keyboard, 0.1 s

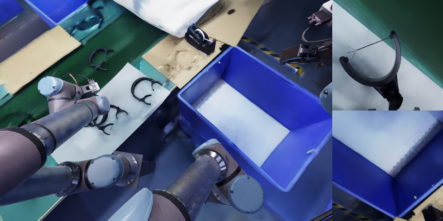R 342 364 267, 8 88 47, -99 0 17, 87. L -467 735 349, 1 97 26, 6 -26 96, 41. Camera 798, -8 94 34, 100 8 0

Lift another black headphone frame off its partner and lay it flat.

L> f1 s1 x4
